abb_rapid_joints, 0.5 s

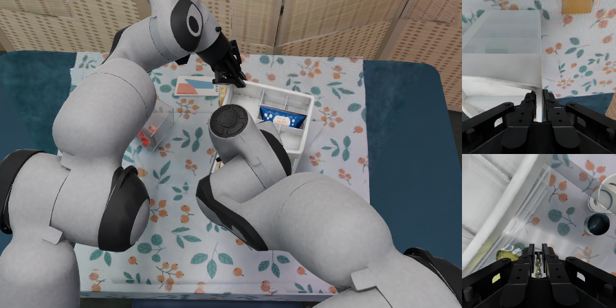R joints 20 3 4 -138 -18 143 57, 469 -70 164, 12 -14 -98, -89 -45 -5, 10. L joints -18 36 6 -79 -40 111 -121, 679 -32 252, -10 -54 -84, 98 -19 0, 8. Camera 59 -50 1142, 42 2 -91, 8 -100 1
T_ROB_R: MoveAbsJ [20.1,3.2,3.7,-138.3,-18.0,143.1,56.8], vmax, fine, tool0;
T_ROB_R: g_MoveTo 10.2;
T_ROB_L: MoveAbsJ [-17.9,35.6,6.2,-79.0,-39.6,110.5,-121.2], vmax, fine, tool0;
T_ROB_L: g_MoveTo 8.2;

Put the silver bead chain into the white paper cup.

T_ROB_R: MoveAbsJ [20.3,-3.2,3.9,-135.4,-14.5,134.2,52.8], vmax, fine, tool0;
T_ROB_R: g_MoveTo 0.0;
T_ROB_L: g_MoveTo 0.4;
